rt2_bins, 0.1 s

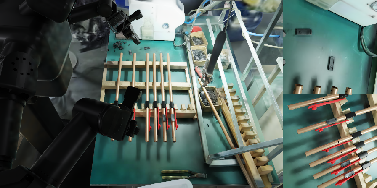R 317 -206 271, 12 38 -92, 95 -32 0, 29. L 291 494 112, 54 13 -83, 26 -97 1, 32. Camera 384 -610 1039, -4 60 -80, 100 6 0

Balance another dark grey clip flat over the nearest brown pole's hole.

0 129 118 135 128 128 122 184 132 135 120 127 131 131 183
